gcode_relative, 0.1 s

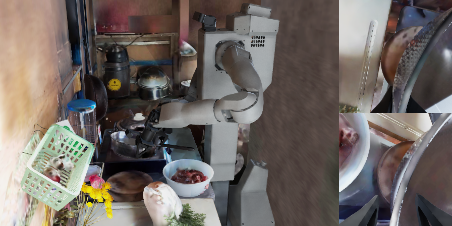R 402 226 218, 25 49 -83, 87 25 42, 44. L 495 364 251, 46 -2 -89, 17 -98 11, 10. Camera 479 1804 983, -9 -94 -34, -100 9 0

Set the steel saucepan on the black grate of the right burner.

T1 G91 G1 X-1.5 Y-0.4 Z-0.8 A-0.1 B0.3 C0.1 S0.0
T2 G91 G1 X0.4 Y0.2 Z0.2 A0.0 B0.0 C0.0 S0.0
